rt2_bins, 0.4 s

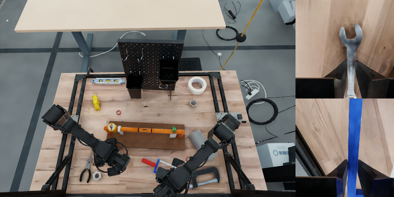R -287 -130 45, 1 -1 -100, 92 -38 1, 13. L -178 176 19, 0 0 -100, 98 19 0, 11. Camera -314 -31 1029, 45 2 -89, 0 -100 -3

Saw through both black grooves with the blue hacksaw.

0 128 128 128 128 128 128 255 128 129 125 128 128 128 255
